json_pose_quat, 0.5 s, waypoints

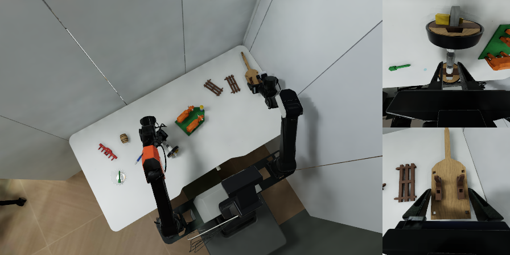R 475 -460 33, 74 -12 -66, -16 -99 -1, 80. L 397 176 69, -12 -20 -97, 30 -94 16, 31. Camera 119 148 1462, 20 -10 -98, -46 -89 0
{"right": {"position": [0.475, -0.460, 0.033], "rotation": [0.028, 0.907, -0.078, 0.413], "gripper": 0.080}, "left": {"position": [0.397, 0.176, 0.069], "rotation": [0.092, 0.982, 0.147, -0.074], "gripper": 0.031}}

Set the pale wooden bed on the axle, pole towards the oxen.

{"right": {"position": [0.477, -0.462, 0.037], "rotation": [0.030, 0.904, -0.080, 0.418], "gripper": 0.039}, "left": {"position": [0.397, 0.176, 0.078], "rotation": [0.096, 0.982, 0.144, -0.070], "gripper": 0.032}}
